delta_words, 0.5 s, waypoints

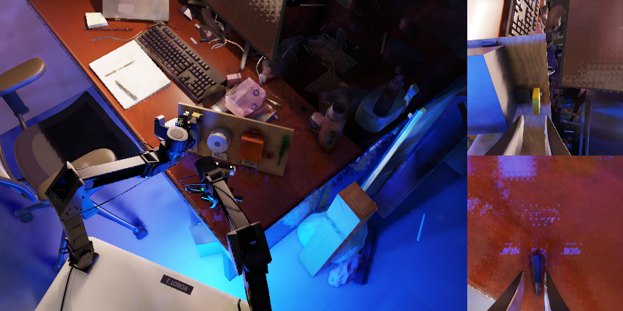R -50 1209 552, 6 97 25, 96 1 -26, 23. L -132 1051 750, 27 32 91, 16 -95 28, 23. Camera 1244, 0 86 51, 100 0 0

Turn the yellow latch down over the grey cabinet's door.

R right 1 down 2 near 7 tipnear 1 tipright 1 close 1 L left 1 down 4 away 4 tipnear 1 close 1
